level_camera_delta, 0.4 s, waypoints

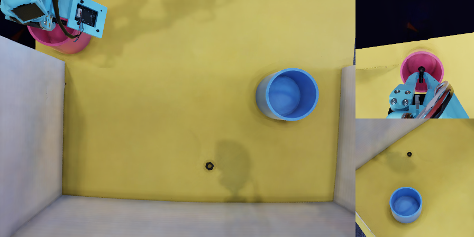R -193 380 122, -15 99 -4, 19 7 98, 7. Camera 446, -1 100 -4, 100 1 0

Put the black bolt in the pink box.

R502523501501495499493
